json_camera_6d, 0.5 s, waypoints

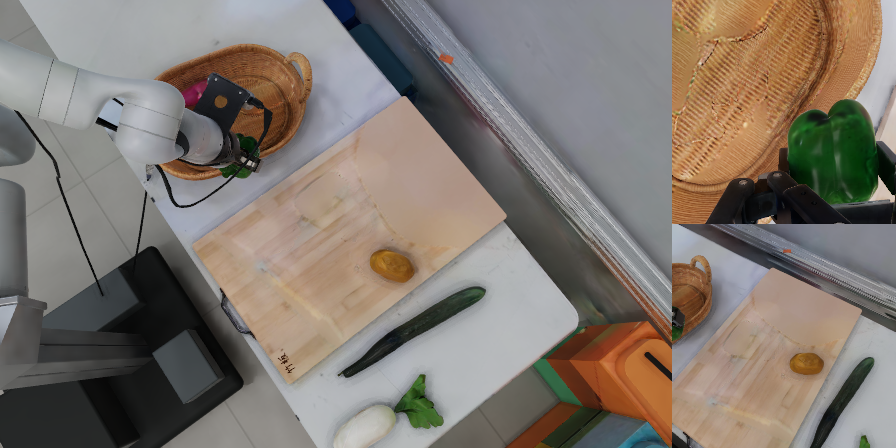R -191 -135 1035, 12 -1 99, 88 46 -10, 63. Camera 1102, 0 -23 -97
{"arm": {"position": [-0.191, -0.135, 1.035], "rotation": [0.452, -0.890, -0.064, 0.884, 0.457, -0.097], "gripper": 0.063}}

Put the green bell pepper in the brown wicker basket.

{"arm": {"position": [-0.290, -0.207, 1.051], "rotation": [0.463, -0.885, -0.037, 0.880, 0.464, -0.102], "gripper": 0.022}}
